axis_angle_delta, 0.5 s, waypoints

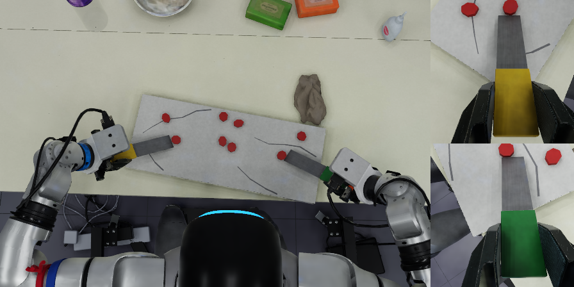R 178 -218 76, 30 46 -83, 82 -57 -2, 31. L 227 210 78, 21 -51 -83, -93 -37 -1, 31. Camera 76 23 921, 20 0 -98, 0 -100 0

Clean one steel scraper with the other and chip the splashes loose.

right position: 1.6 -4.0 2.0; rotation: 0.21 0.83 -0.52 1.2; gripper: 0.0
left position: 2.7 2.9 1.8; rotation: 0.05 0.43 -0.90 2.8; gripper: 0.0
